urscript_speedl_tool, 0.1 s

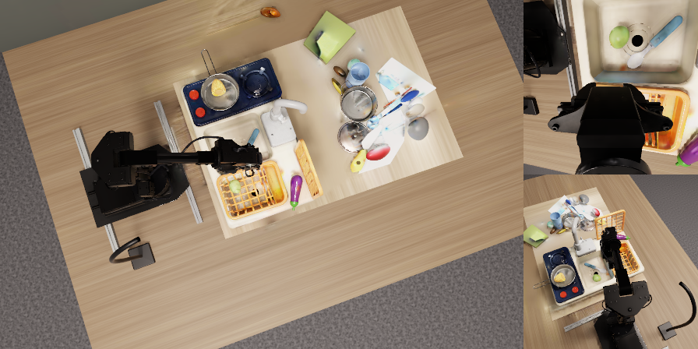R -53 1082 149, -24 97 1, 93 23 29, 36. Camera 1243, 1 99 12, 100 -1 0

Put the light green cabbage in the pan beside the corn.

speedl(in_tool([-0.036, -0.016, 0.022, 0.08, -0.03, 0.04]), a=5)
rq_move(94)
